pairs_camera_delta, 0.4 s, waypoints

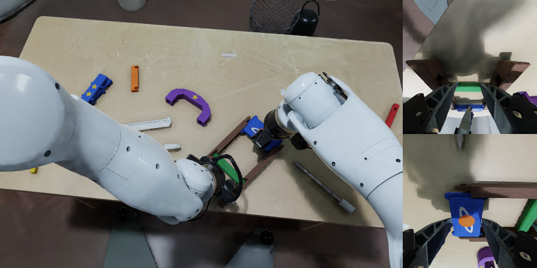R 163 -6 782, -19 23 95, -71 64 -30, 53. L 58 102 752, 38 1 93, -70 -65 30, 43. Camera 745, 0 -41 -91

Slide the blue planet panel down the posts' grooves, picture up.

R: position x=+2 y=+1 z=+0 rotation rx=-0.5 ry=+0.4 rz=-0.2 grip=+13 | L: rotation rx=+0.0 ry=-0.1 rz=+0.0 grip=+1
